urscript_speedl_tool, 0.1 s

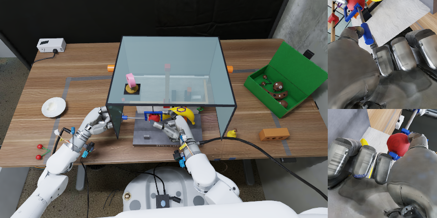R -33 696 368, -93 24 28, -36 -48 -80, 43, tips -65 -139 231, -64 -194 231, -28 -145 132, -7 -147 129, 13 -153 122. L -159 691 375, 100 8 -1, 0 10 100, 10, tips -62 157 215, -64 177 216, -33 152 123, -12 153 120, 8 160 113. Camera 868, 0 86 51, 100 0 0

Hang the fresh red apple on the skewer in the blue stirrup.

speedl(in_tool([0.000, -0.005, -0.004, 0.00, 0.00, 0.00]), a=5) # right
rq_move(255) # right
set_thumb([0.000, 0.000, 0.000]) # right
set_index([0.000, 0.000, 0.000]) # right
set_middle([0.000, 0.000, 0.000]) # right
set_ring([0.000, 0.000, 0.000]) # right
set_little([0.000, 0.000, 0.000]) # right
speedl(in_tool([-0.001, -0.002, 0.012, 0.00, 0.00, 0.00]), a=5) # left
rq_move(255) # left
set_thumb([0.000, 0.000, 0.000]) # left
set_index([0.000, 0.000, 0.000]) # left
set_middle([0.000, 0.000, 0.000]) # left
set_ring([0.000, 0.000, 0.000]) # left
set_little([0.000, 0.000, 0.000]) # left
